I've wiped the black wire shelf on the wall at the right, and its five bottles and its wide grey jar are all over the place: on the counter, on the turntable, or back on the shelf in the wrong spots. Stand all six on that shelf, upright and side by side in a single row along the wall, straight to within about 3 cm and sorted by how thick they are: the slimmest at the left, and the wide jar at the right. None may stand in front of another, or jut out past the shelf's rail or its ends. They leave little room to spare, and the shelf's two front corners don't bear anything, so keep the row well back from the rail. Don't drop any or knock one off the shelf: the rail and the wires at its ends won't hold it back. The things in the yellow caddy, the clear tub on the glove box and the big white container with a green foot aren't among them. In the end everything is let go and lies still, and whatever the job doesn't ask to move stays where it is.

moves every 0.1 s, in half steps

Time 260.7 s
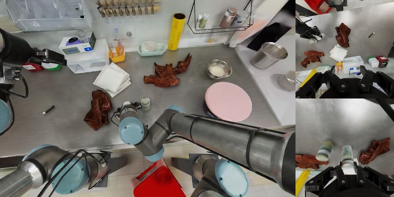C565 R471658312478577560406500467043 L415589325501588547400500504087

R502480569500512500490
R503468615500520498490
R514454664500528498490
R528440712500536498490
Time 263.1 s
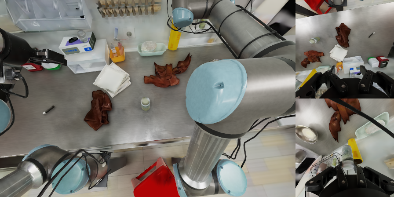C565 R558607433535577554415501553043 L415589325501588547400500504087

R757416568500542500490
R705434548500534500490
R716432538500534500490
R709436525500534498490
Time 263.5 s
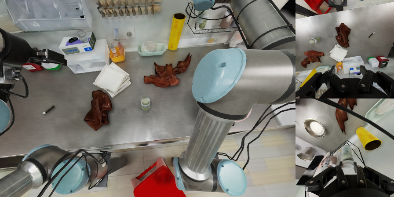C565 R585598440542577548424501565043 L415589325501588547400500504087

R704438518500532498490
R682446509500528498490
R641460504500522500490
R591476501500514500490
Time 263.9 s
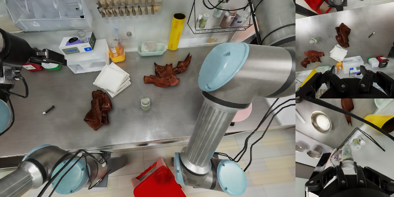C565 R607591441548577543432502574043 L415589325501588547400500504087

R553486499500508500490
R528494499
R514498502
R506500501
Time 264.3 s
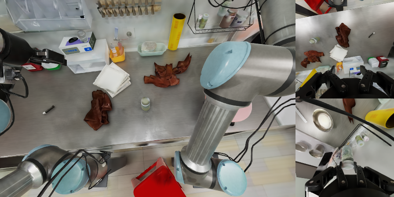C565 R612590441549577541434502575043 L415589325501588547400500504087

R504502501
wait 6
R498506511
R495512521
R495518531
